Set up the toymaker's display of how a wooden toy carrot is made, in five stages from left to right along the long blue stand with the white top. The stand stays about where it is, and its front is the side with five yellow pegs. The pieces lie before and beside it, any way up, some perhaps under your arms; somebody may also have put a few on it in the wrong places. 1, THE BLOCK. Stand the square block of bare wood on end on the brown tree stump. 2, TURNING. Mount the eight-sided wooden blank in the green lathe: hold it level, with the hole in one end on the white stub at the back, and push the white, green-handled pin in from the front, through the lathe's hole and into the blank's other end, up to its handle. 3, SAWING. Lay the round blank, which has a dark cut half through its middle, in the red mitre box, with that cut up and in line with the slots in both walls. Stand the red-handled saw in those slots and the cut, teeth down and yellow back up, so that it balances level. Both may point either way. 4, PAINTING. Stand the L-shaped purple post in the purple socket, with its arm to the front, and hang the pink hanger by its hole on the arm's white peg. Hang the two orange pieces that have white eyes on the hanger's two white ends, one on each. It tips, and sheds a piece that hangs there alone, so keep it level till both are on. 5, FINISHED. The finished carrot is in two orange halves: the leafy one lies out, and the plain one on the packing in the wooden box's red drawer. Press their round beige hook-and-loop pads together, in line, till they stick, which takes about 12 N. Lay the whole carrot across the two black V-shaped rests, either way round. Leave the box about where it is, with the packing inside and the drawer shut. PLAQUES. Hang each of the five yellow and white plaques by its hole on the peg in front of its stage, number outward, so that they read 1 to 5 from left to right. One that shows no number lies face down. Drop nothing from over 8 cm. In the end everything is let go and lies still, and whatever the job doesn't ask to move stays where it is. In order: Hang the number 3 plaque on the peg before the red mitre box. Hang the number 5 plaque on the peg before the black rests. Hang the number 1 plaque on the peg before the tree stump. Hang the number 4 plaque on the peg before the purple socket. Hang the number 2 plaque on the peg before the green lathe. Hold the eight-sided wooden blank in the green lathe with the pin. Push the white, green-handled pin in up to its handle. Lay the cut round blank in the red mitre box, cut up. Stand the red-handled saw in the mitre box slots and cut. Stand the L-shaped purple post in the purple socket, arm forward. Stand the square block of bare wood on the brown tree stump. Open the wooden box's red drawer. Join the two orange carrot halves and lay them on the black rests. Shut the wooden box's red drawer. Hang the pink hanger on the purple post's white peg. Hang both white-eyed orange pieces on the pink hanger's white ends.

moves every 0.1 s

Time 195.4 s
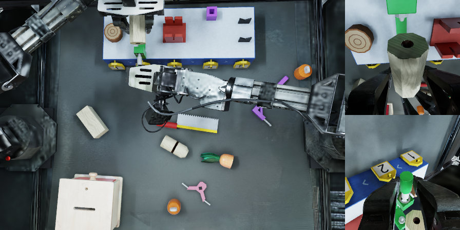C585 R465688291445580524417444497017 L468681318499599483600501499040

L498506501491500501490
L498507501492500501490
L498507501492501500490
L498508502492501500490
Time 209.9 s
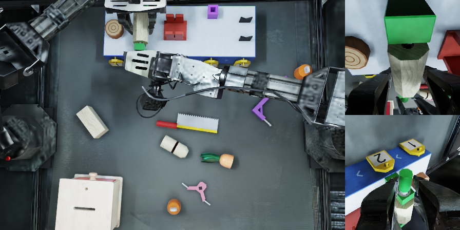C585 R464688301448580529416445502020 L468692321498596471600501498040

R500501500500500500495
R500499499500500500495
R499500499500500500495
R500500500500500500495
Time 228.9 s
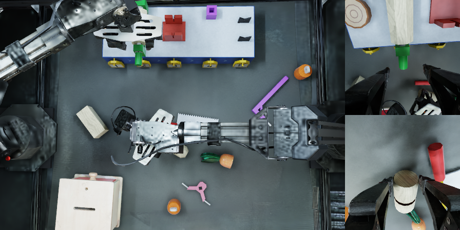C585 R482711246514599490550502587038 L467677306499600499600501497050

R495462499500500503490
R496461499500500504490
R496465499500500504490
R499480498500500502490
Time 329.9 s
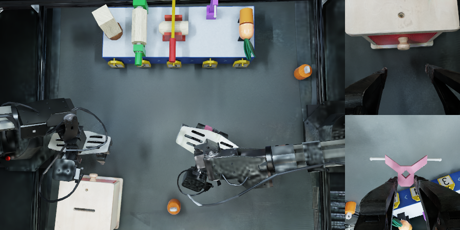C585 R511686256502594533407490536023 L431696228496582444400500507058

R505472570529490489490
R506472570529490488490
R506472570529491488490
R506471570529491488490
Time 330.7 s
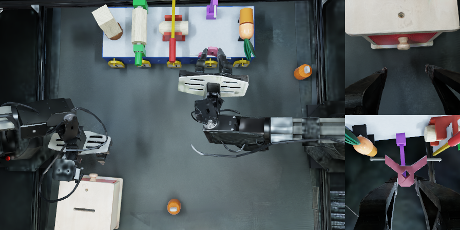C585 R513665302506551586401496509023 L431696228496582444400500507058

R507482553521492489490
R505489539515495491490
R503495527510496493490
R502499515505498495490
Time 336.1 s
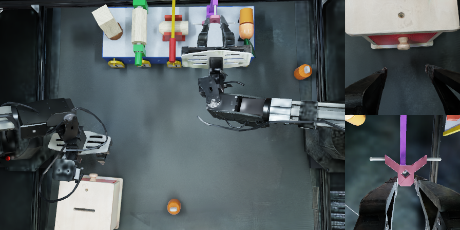C585 R514660317504534594400504503023 L431696228496582444400500507058

R501501503
R501501503
R501502503
R501502503
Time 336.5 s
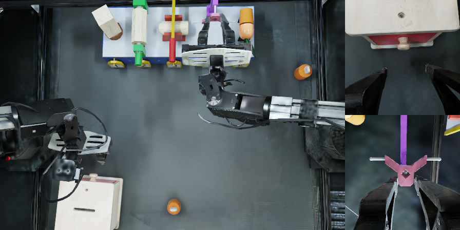C585 R515660318504534594400504503023 L431696228496582444400500507058

R500502503
R500502504
R500502505499499500490
R501501506
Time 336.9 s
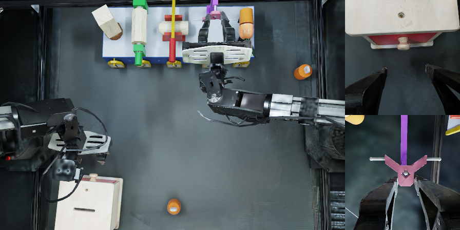C585 R515661320504535594400504503023 L431696228496582444400500507058

R501502507
R500501506
R500501505
R500502503499499500490
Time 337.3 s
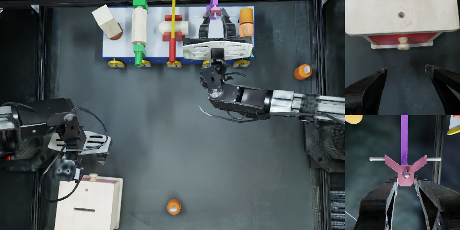C585 R515661322504535594400504503023 L431696228496582444400500507058

R500503501
hold
hold
hold
hold
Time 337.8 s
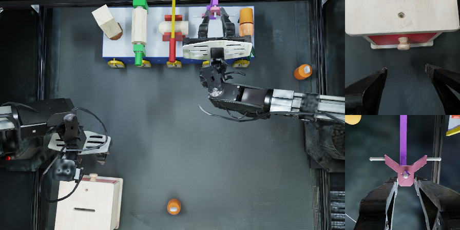C585 R515661322503535593400503502023 L431696228496582444400500507058

R500501499500500500524 L505503497498500501500
R501501500500500500524 L511505494497500502500
R501501500500500500516 L528506488494499501500
L542504482491498499500
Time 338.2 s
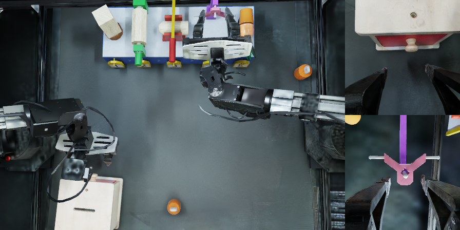C585 R515661322503536593400503502045 L437698225495579440400498505058

L555505476489498498500
L562506473487497498500
R502497498 L566507470486497498500
R502493495500500501500 L567507470486497498500
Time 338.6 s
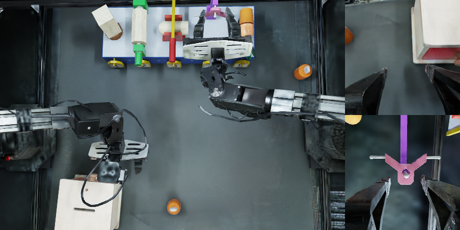C585 R515660322503535593400503502045 L457701217499570428400500502058

R502491490 L567507470485497498500
R499492483 L567506469485498498500
R501492474499501501500 L561505472487498498500
R503491469498503502500 L555503474488498498500
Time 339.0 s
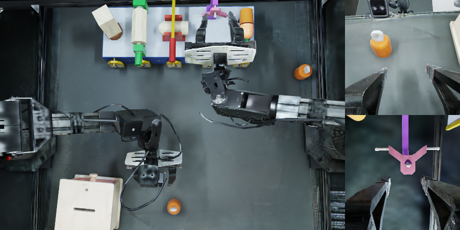C585 R516657317504536593400501504045 L479704208501557418400500499058

R517496471495511504516 L539500480491498498500
R528500474492517507516 L528498485493499498500
R540510479489525510509 L516495491496500498500
R546516481487530512500 L508494494
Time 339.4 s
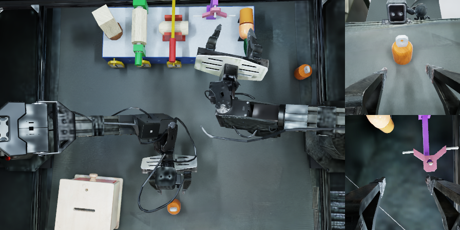C585 R528659309521546587404495526060 L488706204503551414400501497058

R551524482485533512500 L504493496
R554529484485534512500 L503493497
R556536485485534511500 L503493497
R556541484484534511500 L502494497
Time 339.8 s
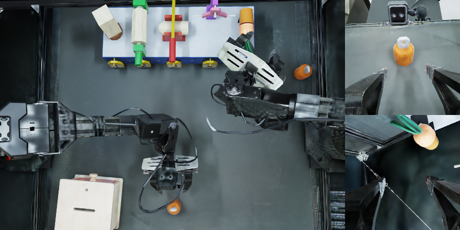C585 R546668305543564564423489563060 L488705204503551414400501497058

R555546483484533511500 L501495498
R553549483485533511500 L501496499
R549552482486532511500 L501496500
R547554483486531511500 L501496500
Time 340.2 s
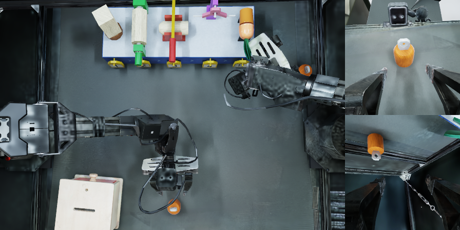C585 R565685300552579532455493589060 L488705203503551414400501498058

R542551483487527510500 L501497500
R536547485489524509500
R525535487492517506500
R516526490494512504500
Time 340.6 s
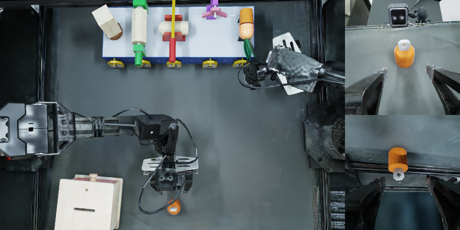C585 R577698297549586511480500598060 L488704203503551414400502498058

R508515493496506501500
R504509495497504500500
R501506496
R501505496
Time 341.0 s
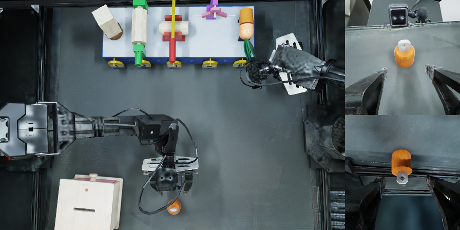C585 R579700297548587508483501599060 L488704203503551414400502498058

R501505496
R500505497
R501504497
R501503498
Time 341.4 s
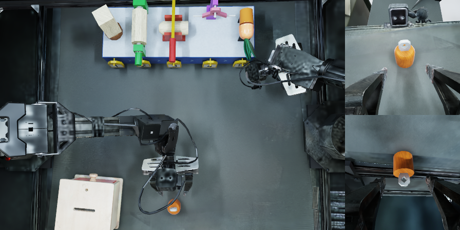C585 R579701296549587506484502599060 L488704203503551414400502498058

hold
hold
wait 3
R502504500 L500501498
R504508500500500499500 L499503495
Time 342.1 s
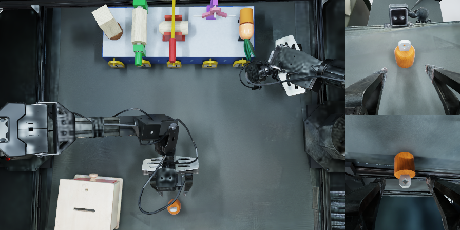C585 R579702296549587505484503599060 L489704203503551414400502498058

R507513501 L500507489
R510517502 L500510483
R512520502 L499514479
R513522502 L499518478
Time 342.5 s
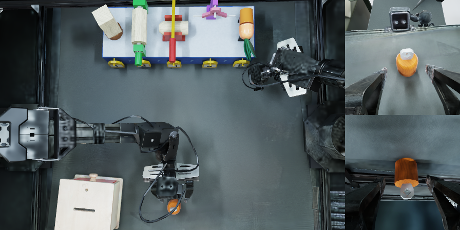C585 R582707296550587505485503599060 L489705198504551414400503497058

R512520502 L499518481
R511517501 L498517484
R507511501 L499512489
R505507501 L499510494
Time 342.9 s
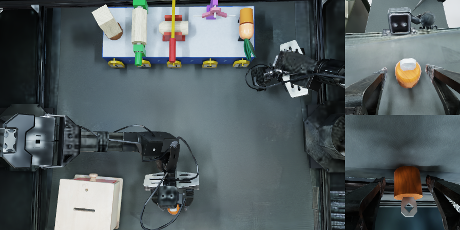C585 R586714296550587505485503599060 L489709192504551414400503498058

R502502501 L499509498
R500498502501499501500 L499508499
R499498502 L499507500
R499498502 L498507500
R499497501 L498507500
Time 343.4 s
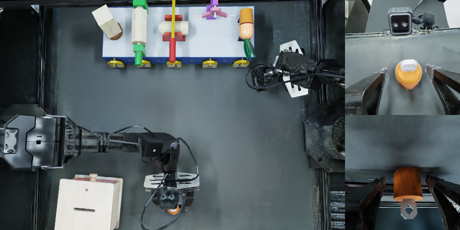C585 R586714296550587505484503599060 L489709192504551414400503497058

R500498501 L498507500
R499498501 L499505500
R500498501 L499504500
L499502500
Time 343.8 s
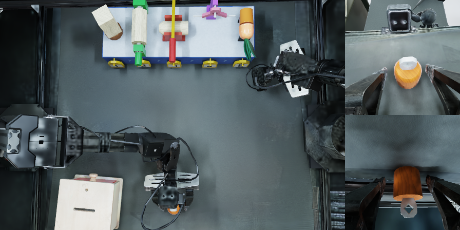C585 R586714297549587506484502599060 L489711192503551414400502497058

hold
hold
hold
hold
R500499500500501500466 L500500500500500500469
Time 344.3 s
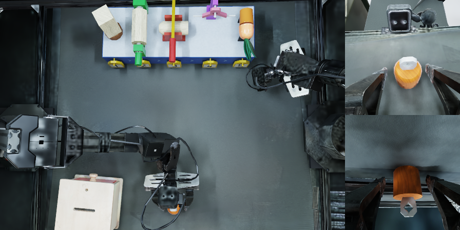C585 R586713297549587506484502599054 L489711192503550414400502497052

R499500500500500500466 L500500500500500500469
R499500501500500500478 L500500500500500500481
R499500501500500500489 L499501500500500500490
R499500501500500500489 L500500500500500500490
R499500500500500500489 L499500500500500501490
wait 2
L501492500500500499490
L502483500
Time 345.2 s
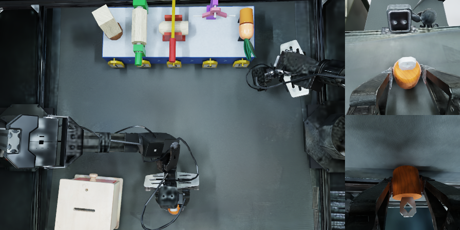C585 R586713297549587506484502599037 L489710192503551414400502497038

R497494503501500501490 L501473500
R493488506 L502464499
R493478506 L501468500
R495471504 L501474500
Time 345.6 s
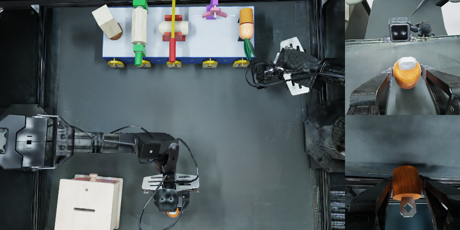C585 R585709298549587506484502599037 L489703191503551414400501497038

R497474502 L501488500
R496479501 L500497500500499500490
R500489499
R503496497500500500490
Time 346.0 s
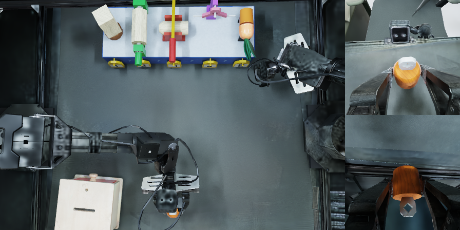C585 R585703298549587507485501599037 L489702192503551414400502497038

R503499497
R502500497 L500497500
R502500498 L500498501
R502500498 L500498501
R502500498 L500498500
R502500498 L501498501
R502500498 L501498500
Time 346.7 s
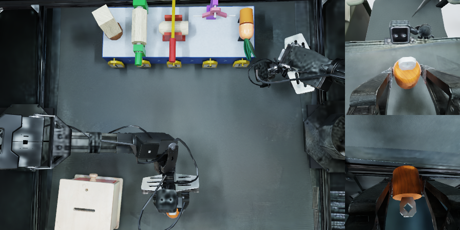C585 R585703297549587507485501599037 L489701191503551414400501497038

R501500498
hold
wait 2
R498497498501500502490 L499493506500498500490
R497493496503501504490 L498486512500496499490
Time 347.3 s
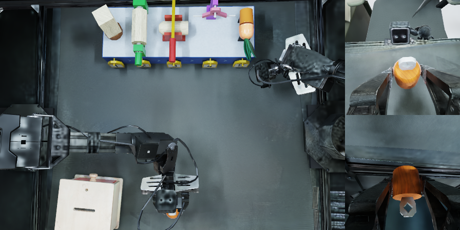C585 R585702297548588507485500599037 L488700192504551414400502496038

R493485490508503510490 L502478528500491500490
R490478486512505515490 L507473542500486500490
R486472483515509522490 L510469557500481500490
R485470481515512526490 L510467564500479500490
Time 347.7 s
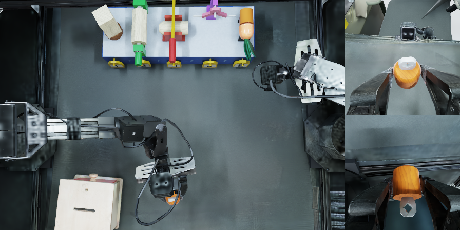C585 R582694292530594517495484599037 L490689205518550416402502480038

R483468482514515529490 L509468568500477501490
R481468482513517531490 L508469569500476501490
R478464484510519533490 L508473570500476501490
R474461486507520535490 L508476571500476500490
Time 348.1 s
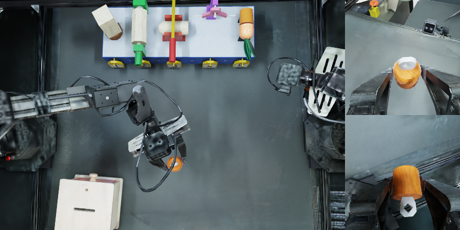C585 R577682286498596528525474593037 L494677229541550424412502453038

R475462487503522534490 L508479572500476500490
R474462489500523533490 L508481574500475501490
R473463491495525531490 L507485575499475501490
R472464493492526529490 L508488576500474501490
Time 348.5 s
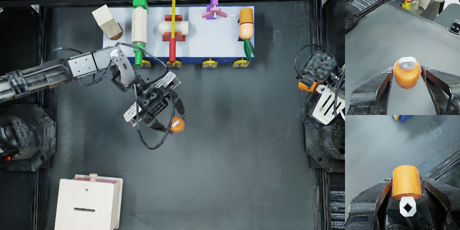C585 R571671281471591530559492581037 L496670254561550439429501429038

R472468497488528525490 L508492577500474500490
R472471500486529522490 L509493578500474500490
R473476505483531520490 L510496581501474499490
R473479508482531518490 L511499581501474499490
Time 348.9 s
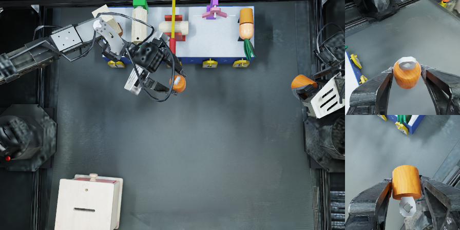C585 R564663279459587527582523553037 L498667280577550461454501411038

R474482512481532516490 L511506582500473500490
R474485514481531515490 L511511582500474501490
R474487518481532514490 L510516579500475501490
R475489521480532512490 L508519576501476500490
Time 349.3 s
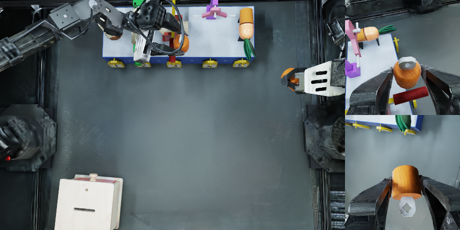C585 R557660281454586522589545509037 L501670306585550485482500402038

R476493525479532511490 L509520559501481500490
R475496528479532510490 L510519547500486500490
R476500530478532509490 L511517527500492501490
R476501532478532509490 L511513515500496501490
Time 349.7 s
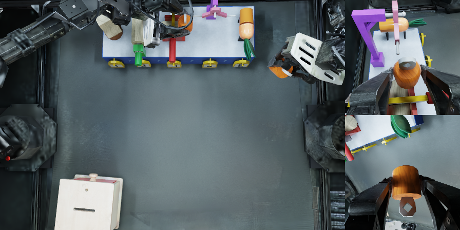C585 R550661288454587516579549462037 L504675320586550498497500400038

R477503535479533508490 L510508509
R478507537478533507490 L509507506
R478507539479532507490 L507505504
R479507540479532507490 L506504503
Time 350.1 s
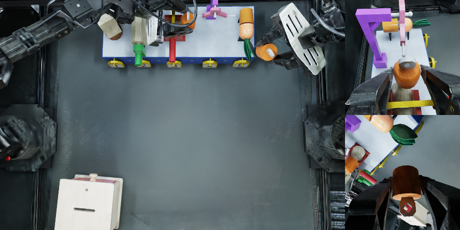C585 R543665298453588510552536423037 L505676321586550499499500400038

R479513544478533506490 L504505503
R479519547477533505490 L503505503
R480523548479531504490 L503504503
R481524546480529504490 L503504504
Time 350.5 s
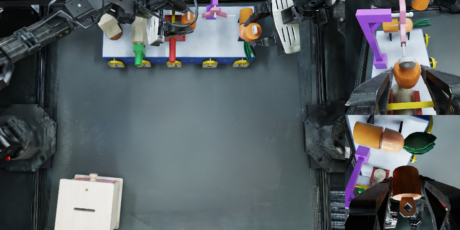C585 R537673311453588503516512402037 L506676321586550499499500400038

R484521538485522503490 L503503502
R485518531490517503490 L502502501
R486509520496509502490
R487505512499505502490
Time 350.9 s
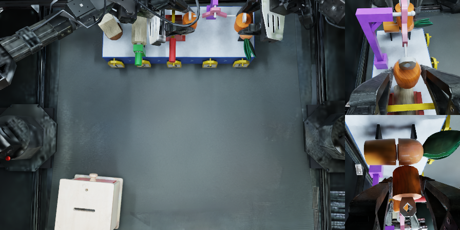C585 R533680319453588501499500400037 L506677322586551499499501400038

R488500508
R488499505
R490496505
R491497504
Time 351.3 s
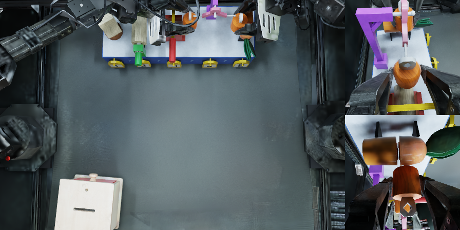C585 R531681319452588501498500400037 L506677322586551499499501400038

R493496504
R494495505
R494495505
R495496504
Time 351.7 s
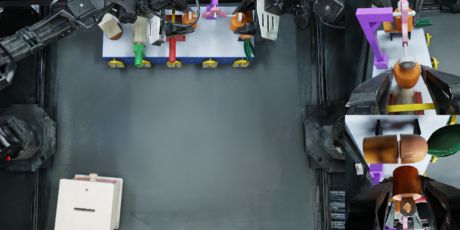C585 R530680320452588501497500400037 L506677322586551499499501400038

R496496503
R497497502
R499499502
hold
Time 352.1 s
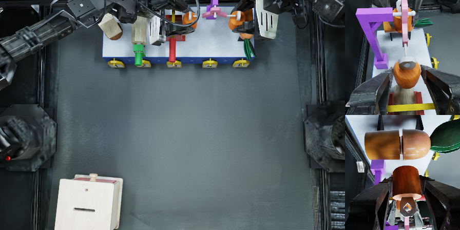C585 R529680320451587502497500400037 L506677322586551499499501400038

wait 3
R500500500500500499490 L500502500
R499501500 L500502500500499501490
R500501500501501498490 L500503500
R499501500 L500505501501498502490
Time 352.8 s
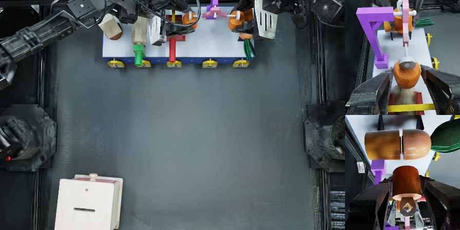C585 R529680321452588502496501400037 L507677322586551500500501400038

L500503500
L499504501
hold
L498501500
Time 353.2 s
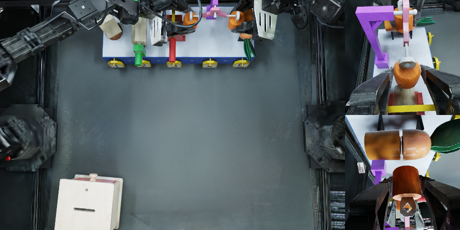C585 R529680321453588503496501400037 L507677322586552501500502400038

L498502500
hold
hold
hold
hold
L499502499
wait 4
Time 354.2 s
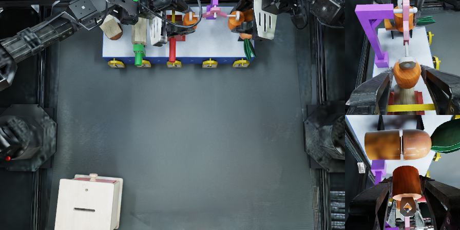C585 R529680321453588503496501400037 L507678322585552501501502400038

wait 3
R500499501500500501490
R499497501500499502490
R499498500
hold
R501500502
